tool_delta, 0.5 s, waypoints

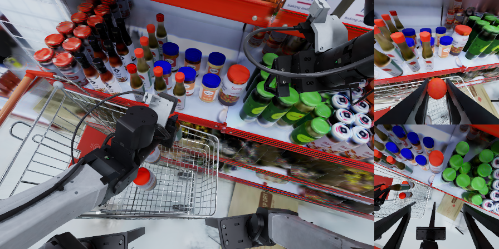R 232 272 246, -7 89 44, 99 1 14, 98. L -24 438 256, 39 47 80, 91 -3 -42, 31. Camera 583, 5 88 46, 100 -6 0

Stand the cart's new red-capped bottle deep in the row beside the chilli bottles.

R500500500 L594453436520505491469
